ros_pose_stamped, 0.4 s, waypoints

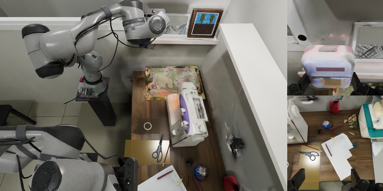R 347 -367 407, 49 1 -87, -2 -100 -2, 88. L 405 427 450, -5 75 -66, 100 4 -2, 80. Camera 376 -380 1064, -1 50 -86, 100 1 0
right_pose: {position: {x: 0.3473, y: -0.3668, z: 0.4069}, orientation: {x: -0.968, y: 0.011, z: -0.252, w: 0.008}}
right_gripper: {position: 0.0880}
left_pose: {position: {x: 0.4051, y: 0.4267, z: 0.4498}, orientation: {x: -0.635, y: -0.653, z: -0.279, w: 0.306}}
left_gripper: {position: 0.0804}

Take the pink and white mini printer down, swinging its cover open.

left_pose: {position: {x: 0.3997, y: 0.3641, z: 0.4489}, orientation: {x: -0.662, y: -0.615, z: -0.285, w: 0.321}}
left_gripper: {position: 0.0402}
